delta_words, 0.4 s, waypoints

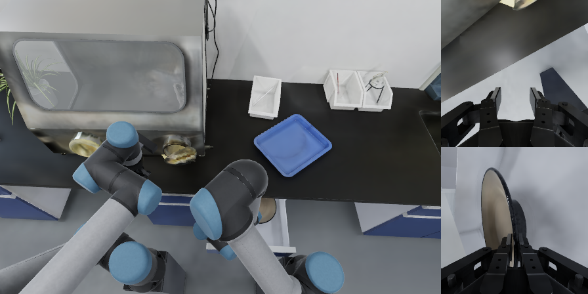R 129 1184 374, 63 63 45, -51 77 -37, 7. L -289 829 406, -14 99 9, 84 17 -52, 40. Camera 1069, 2 85 53, 100 -2 0

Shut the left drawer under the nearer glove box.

R left 3 down 2 near 3 tipnear 1 tipleft 1 open 33 L right 0 tipaway 0 open 1
